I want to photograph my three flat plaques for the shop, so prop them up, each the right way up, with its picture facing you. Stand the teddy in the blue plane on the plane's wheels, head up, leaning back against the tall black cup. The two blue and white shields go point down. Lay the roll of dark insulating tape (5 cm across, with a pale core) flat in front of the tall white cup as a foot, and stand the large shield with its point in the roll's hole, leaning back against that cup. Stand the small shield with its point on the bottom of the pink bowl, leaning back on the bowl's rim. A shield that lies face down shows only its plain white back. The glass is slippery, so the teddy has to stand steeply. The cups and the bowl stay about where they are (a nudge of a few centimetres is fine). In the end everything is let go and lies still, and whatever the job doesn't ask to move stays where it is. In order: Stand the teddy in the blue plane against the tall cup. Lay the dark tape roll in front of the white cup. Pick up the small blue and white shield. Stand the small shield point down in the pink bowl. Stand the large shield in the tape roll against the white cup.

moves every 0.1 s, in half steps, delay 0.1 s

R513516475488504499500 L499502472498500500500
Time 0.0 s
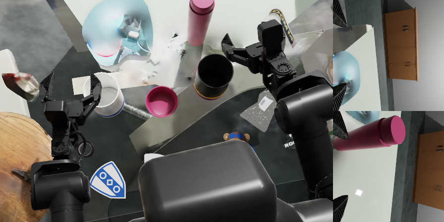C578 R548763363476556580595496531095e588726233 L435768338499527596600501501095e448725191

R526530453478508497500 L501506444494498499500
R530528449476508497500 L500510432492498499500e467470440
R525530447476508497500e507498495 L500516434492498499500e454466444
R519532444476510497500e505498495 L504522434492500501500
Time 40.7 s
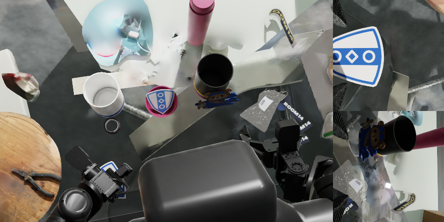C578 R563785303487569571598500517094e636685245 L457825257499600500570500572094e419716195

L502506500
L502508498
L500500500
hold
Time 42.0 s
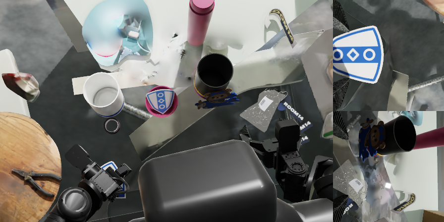C578 R563785303487569571598500517094e636685245 L457823258499600500570500571079e418716194

L500492496500500500486
L500466496500500500484
L498444498500498500484
L498462502
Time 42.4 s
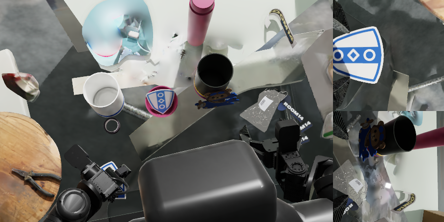C578 R563785303487569571598500517094e636685245 L457817258499600500570500572079e417715193

L498488500
L499498496
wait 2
L499476528511506507490
L497456558523512513490
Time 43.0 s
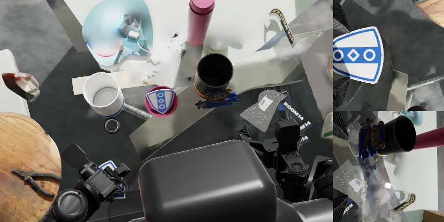C578 R563785303487569571598500517094e636685245 L456814260497600503571500571079e416714192

L504452569529514514490
L500456566530514516490
L505462561529514514490
L505466559529514514490
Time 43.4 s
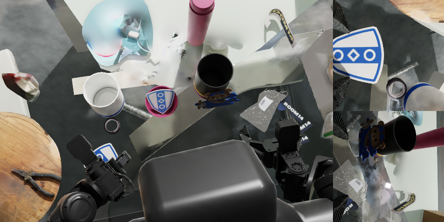C578 R563785303487569571598500517094e636685245 L456805273487596525578494563079e416714193

L503472557529514514490
L506476553529514514490
L506480549529512514490
L507484543527512513490
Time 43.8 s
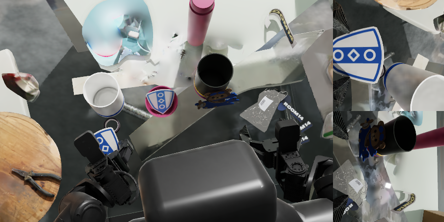C578 R563785303487569571598500517094e636685245 L455800285480586547584491553079e416714193

L505490539527514513490
L503492539529514514490
L502496532526512515490
L505500529526512515490
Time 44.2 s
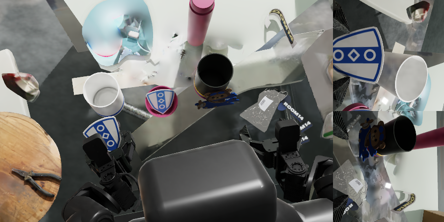C578 R563785303487569571598500517094e636685245 L455797294476572565590491543079e418715192

L505502529527514513490
L503504527526514515490
L501506524526512515490
L504508521525512513490
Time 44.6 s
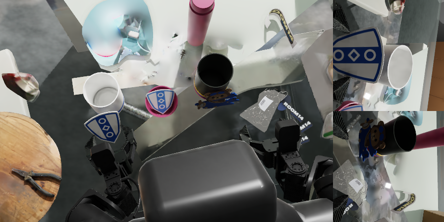C578 R563785303487569571598500517094e636685245 L455796300477554581594493532079e422717192

L503508512515508508490
L501508510513508508490
L504502515517508510490
L503508512517508510490e532516506
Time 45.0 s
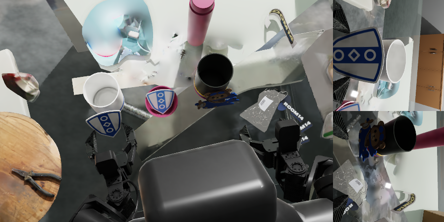C578 R563785303487569571598500517094e636685245 L455797303478542588597497526079e426720193

L504508515519510510490
L497510512521510513490
L497510510517508510490
L499508506507502505490
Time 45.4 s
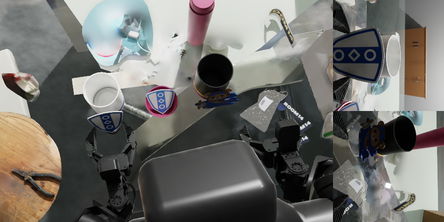C578 R563785303487569571598500517094e636685245 L455798305482528594598501519079e432723195

L503502504
L506498503
L504498502
L504498502
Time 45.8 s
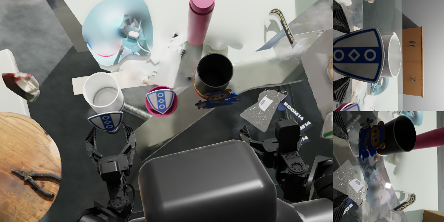C578 R563785303487569571598500517094e636685245 L455799306481527595598501519079e434724197

L502498502
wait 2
L501504504
L499508508
L499508508
L497510508
L497512508
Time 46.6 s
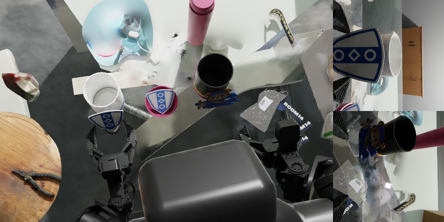C578 R563785303487569571598500517094e636685245 L455800307482527595598501519079e435725198

L497510506
L498510504
L498514504500502498490
L498512504
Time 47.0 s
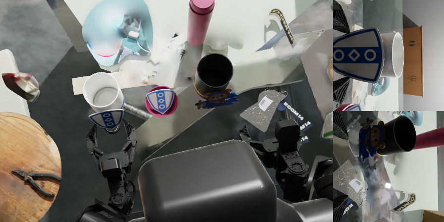C578 R563785303487569571598500517094e636685245 L455802308483526595598500518079e436726200

L496512501
L498514500
L498514500
L498510500
